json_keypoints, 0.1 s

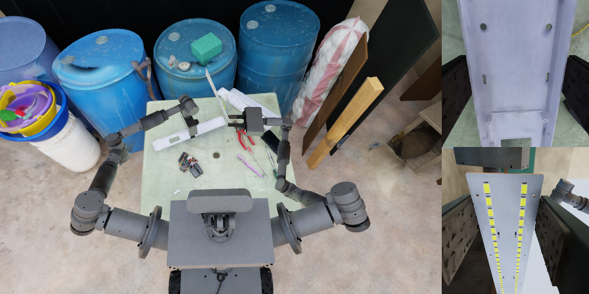R 535 -67 255, 0 100 8, -100 0 -1, 38. L 577 152 85, 0 0 -100, -92 -39 0, 59. Camera -173 1 1326, 46 -1 -89, -3 -100 0
{"right": {"points": [534.8, -186.7, 245.0, 563.6, -67.1, 254.7, 506.0, -67.1, 254.4]}, "left": {"points": [577.7, 151.7, 204.5, 540.9, 136.5, 84.6, 613.7, 167.8, 84.5]}}

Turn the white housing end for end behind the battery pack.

{"right": {"points": [534.8, -186.7, 245.0, 560.0, -67.1, 254.6, 509.7, -67.1, 254.4]}, "left": {"points": [577.8, 151.8, 205.4, 543.5, 150.3, 85.5, 611.5, 154.6, 85.4]}}
